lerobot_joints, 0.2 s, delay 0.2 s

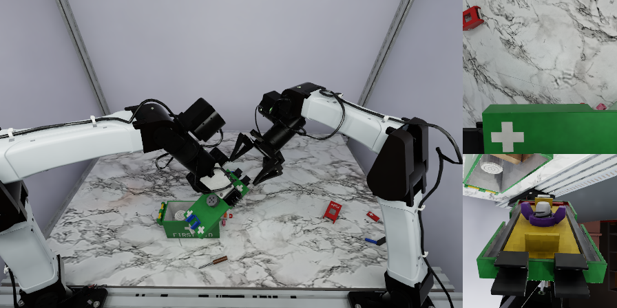R joints 38 121 118 -83 -58 93, 244 -37 239, -46 71 -54, -81 -58 -5, 95. L joints -57 100 94 -52 13 86, 204 6 215, 10 -55 -83, -51 69 -52, 5. Camera -175 -1 643, 76 0 -65, 1 -100 1
{"right_j1.pos": 37.5, "right_j2.pos": 120.6, "right_j3.pos": 118.3, "right_j4.pos": -83.1, "right_j5.pos": -57.7, "right_j6.pos": 92.9, "right_grip.pos": 100, "left_j1.pos": -57.2, "left_j2.pos": 100.2, "left_j3.pos": 94.3, "left_j4.pos": -52.5, "left_j5.pos": 13.1, "left_j6.pos": 86.2, "left_grip.pos": 5}

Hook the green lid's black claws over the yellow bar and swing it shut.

{"right_j1.pos": 37.3, "right_j2.pos": 120.9, "right_j3.pos": 117.5, "right_j4.pos": -83.8, "right_j5.pos": -57.6, "right_j6.pos": 92.5, "right_grip.pos": 100, "left_j1.pos": -53.1, "left_j2.pos": 94.6, "left_j3.pos": 83.9, "left_j4.pos": -44.5, "left_j5.pos": 22.7, "left_j6.pos": 68.0, "left_grip.pos": 0}
